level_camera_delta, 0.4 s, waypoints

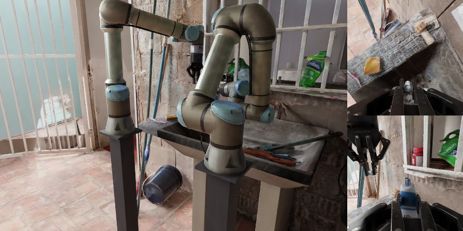R 258 240 1347, -20 21 96, 98 5 20, 30. L 136 193 1414, 0 100 0, 95 0 31, 17. Camera 415, 0 28 96, 100 0 0

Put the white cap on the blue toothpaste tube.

R500500500500500500470 L596451457500522500483
